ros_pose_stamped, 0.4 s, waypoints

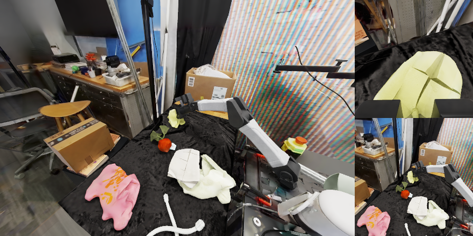R 649 -152 29, 76 -18 -62, -22 -98 1, 8. Camera 233 469 548, 46 -68 -57, -81 -58 4
pose: {position: {x: 0.6492, y: -0.1517, z: 0.0287}, orientation: {x: 0.895, y: -0.096, z: 0.433, w: 0.053}}
gripper: {position: 0.0075}

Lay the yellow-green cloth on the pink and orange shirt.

pose: {position: {x: 0.6329, y: -0.1460, z: 0.0817}, orientation: {x: 0.896, y: -0.096, z: 0.431, w: 0.052}}
gripper: {position: 0.0000}
